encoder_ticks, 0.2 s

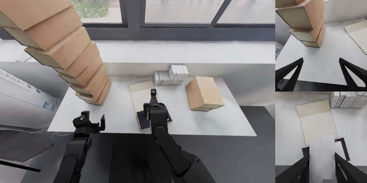R joints 11 -2 36 -114 20 -30 80, 390 -59 162, 49 -3 -87, 1 -100 4, 52. L joints -38 -8 6 119 1 1 -25, 342 274 148, 82 10 -56, 2 -99 -16, 99. Torso joints 12. Base. Camera 216 23 650, 50 0 -86, 0 -100 0
2175,2029,2452,749,2280,1708,2961,52,1611,1958,2111,3398,2059,2065,1758,99,12,0,0,2048

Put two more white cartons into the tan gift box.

2226,2026,2481,742,2298,1688,2925,46,1611,1958,2111,3398,2059,2065,1758,99,12,0,0,2048
